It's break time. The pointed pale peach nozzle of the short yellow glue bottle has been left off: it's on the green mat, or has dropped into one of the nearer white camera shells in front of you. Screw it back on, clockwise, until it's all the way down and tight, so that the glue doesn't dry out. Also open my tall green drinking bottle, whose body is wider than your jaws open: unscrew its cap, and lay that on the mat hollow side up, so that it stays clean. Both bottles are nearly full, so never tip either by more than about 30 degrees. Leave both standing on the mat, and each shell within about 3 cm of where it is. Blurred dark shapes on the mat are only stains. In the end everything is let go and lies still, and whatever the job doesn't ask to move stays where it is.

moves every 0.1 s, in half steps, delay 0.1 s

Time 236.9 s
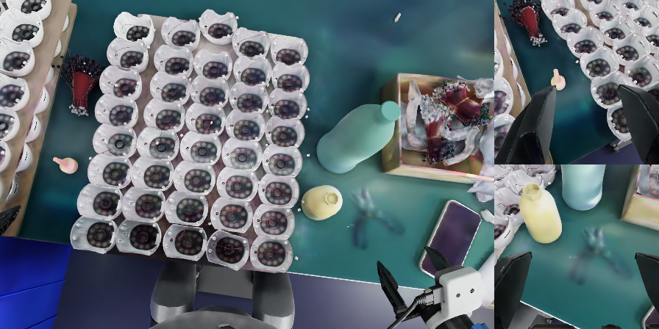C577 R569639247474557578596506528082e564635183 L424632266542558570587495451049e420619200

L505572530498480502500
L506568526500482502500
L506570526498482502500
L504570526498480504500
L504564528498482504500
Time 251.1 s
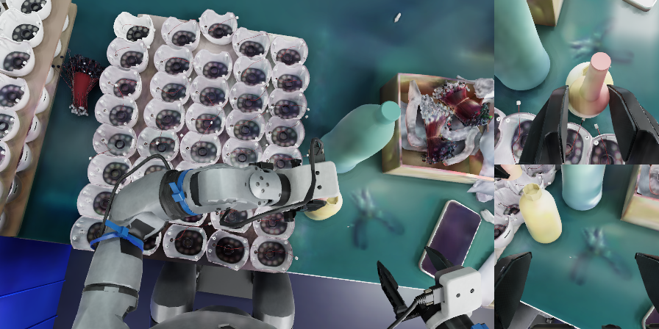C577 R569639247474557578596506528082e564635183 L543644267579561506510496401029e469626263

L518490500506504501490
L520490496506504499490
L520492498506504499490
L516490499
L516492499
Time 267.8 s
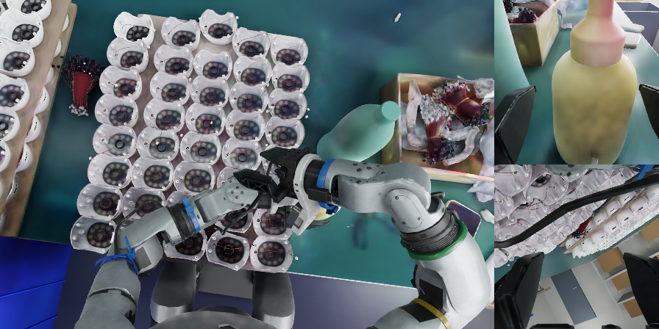C577 R509632281430566530432453444063e570606239 L549660266600509497497499400081e464647249

R529496491506484475500
R531498491506486475500
R531496491506486475500
R531494491506486475500
R524492496504490482500
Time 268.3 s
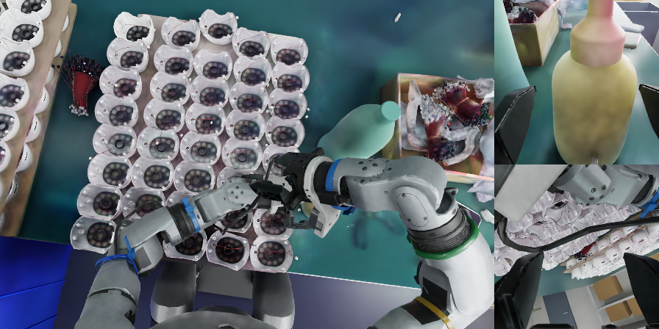C577 R516634278441577522432467435063e569603240 L549660266600509497497499400081e464647249

R524492496505490484500
R526494496503490484500
R528494494504488480500e497468494
R526494496504490480500e497464492
R528502494502490480500
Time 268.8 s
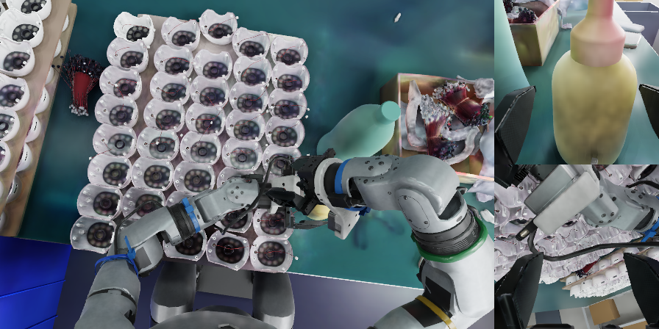C577 R522634276451585518433477430063e568600240 L549660266600509497497499400081e464647249

R528506494498490482500
R534502495500492480500
R534498497502492478500e499472490
R522496498505494484500e499470488
R524500500503494484500
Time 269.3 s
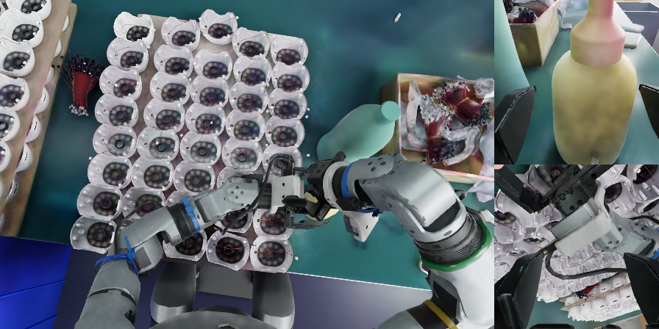C577 R529636274463592513435485426063e568596239 L549660266600509497497499400081e464647249

R524504496499492484500
R532502499500490480500
R534502499500490480500
R524500504503494486500e495472488
R522498504503494484500e491468491
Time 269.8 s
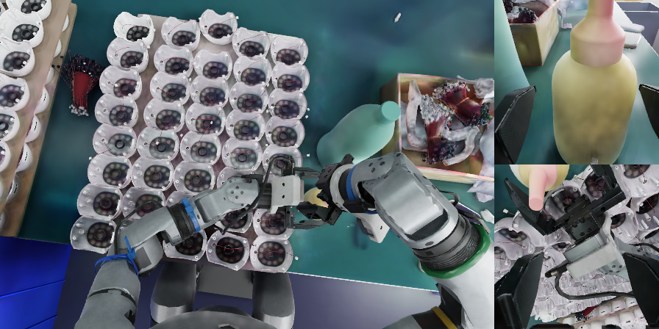C577 R535638272475596509438491422063e568592237 L549660266600509497497499400081e464647249

R524500500499494484500
R530508495494492480500
R534504503498492478500
R533504505500492478500
R532510503498492478500
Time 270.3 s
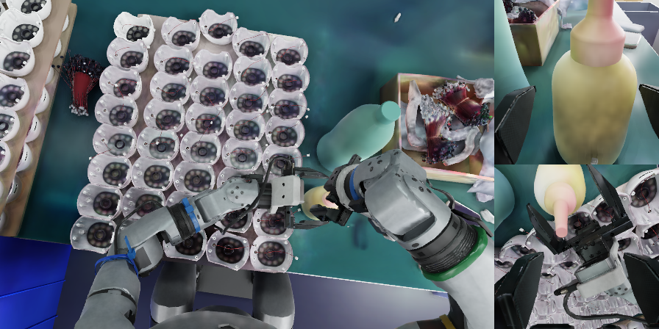C577 R541639271487599505442497419063e566587236 L549660266600509497497499400081e464647249

R530516501496494480500
R522510502497494484500
R516512505499496490500
R511512507503496492500
R507514509503496494500
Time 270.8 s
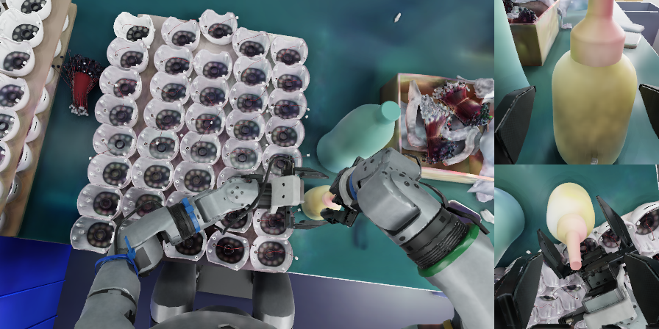C577 R546642270498600500445499417063e564583236 L549660266600509497497499400081e464647249

R503508508504498496500e488486503
R501508508e486482501
R499508506502500500500
R501514506
R499506508
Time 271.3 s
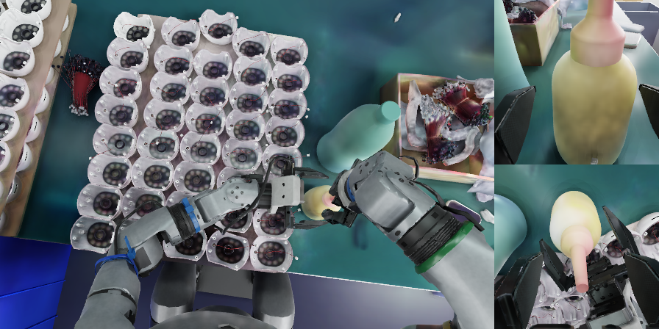C577 R548646270501600500446501416063e563582237 L549660266600509497497499400081e464647249

R497504508
R497504508e486486501
R497504508e484484503
R499504508
R501504508
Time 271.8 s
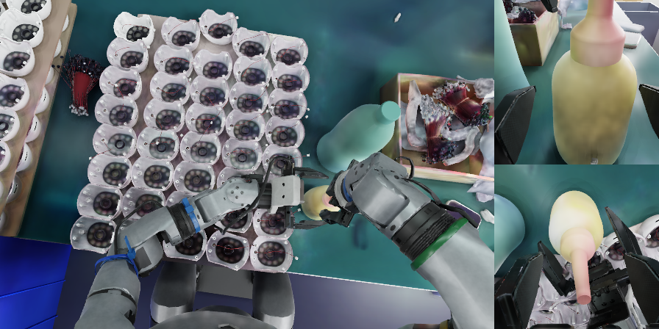C577 R547648270502600500447501416063e561581237 L549660266600509497497499400081e464647249

R499502510
R497502508504500498500
R497502508
R497502508
R497498508e486486501
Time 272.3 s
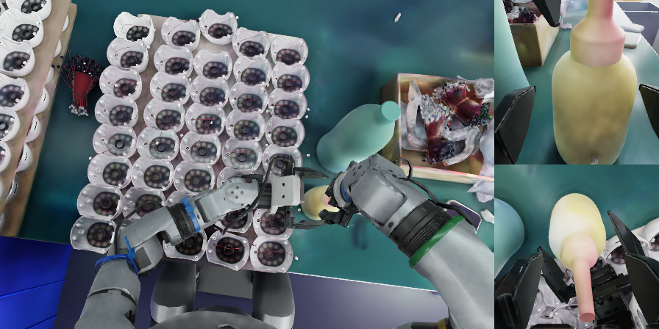C577 R548650270502600500446501416063e561581238 L549660266600509497497499400081e464647249

R497498508e486486501
R499500508
R501504508
R499502510
R497502510
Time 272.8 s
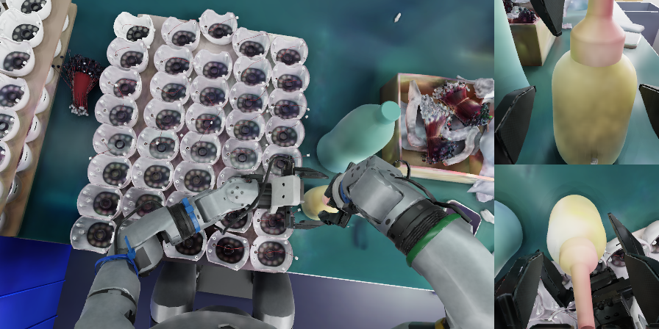C577 R548652270502600500446501416063e560580238 L549660266600509497497499400081e464647249

R497500510
R499496510
R499494510
R499494510
R499494510
R499494510e492490499
R499494508
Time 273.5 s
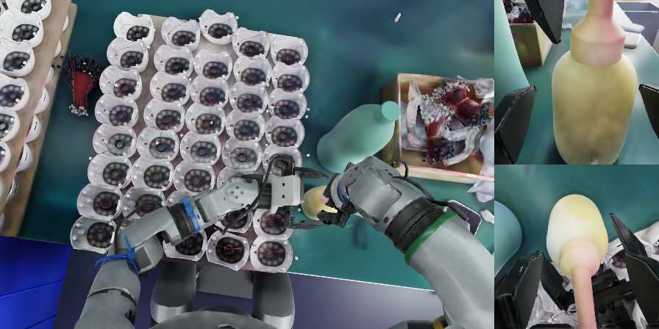C577 R548653270502600500446501416063e560581239 L549660266600509497497499400081e464647249

R498496504
hold
hold
hold
R502498502500500500460 L502500496500500500460
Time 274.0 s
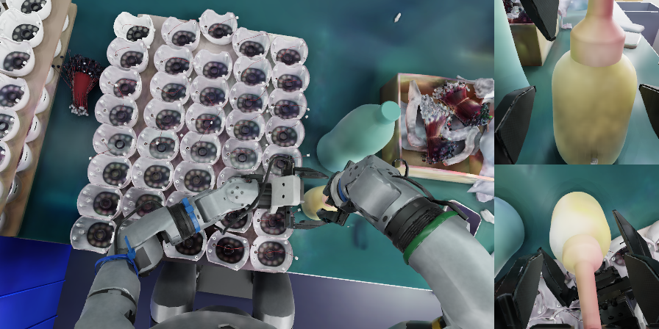C577 R547652271502600501446502416063e559580239 L549660266600509497497499400081e464647249

R504498504500500500460 L499500494500500500460
R502498504500498500467 L499500494500500500473
R500500500500498500486 L500504498498498500483
R500500500500498500487 L500502500498500500483
R500500500500498500487 L500502500498500500483
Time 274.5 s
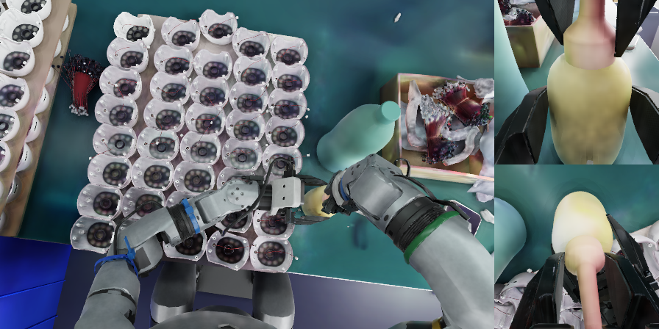C577 R548652271502600501445502416030e559580239 L549660265600509496496499400058e464647249

hold
hold
hold
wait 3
R500500500500516500490
R500504500500532500490
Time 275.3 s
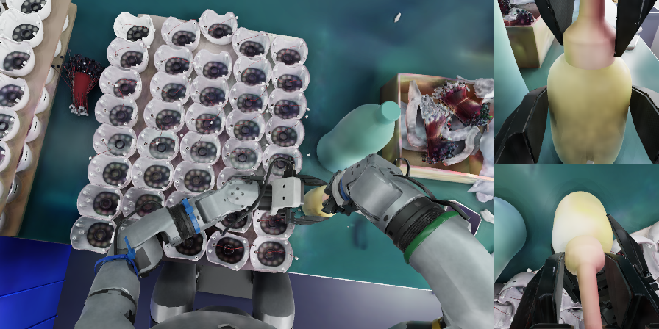C577 R548652271502600501446502416030e559580239 L549660265600509496496499400058e464647249

R500506500500546500490
R500508500500548500490
R500508500500548500490
R498508500500548500490
R500506498498548500490
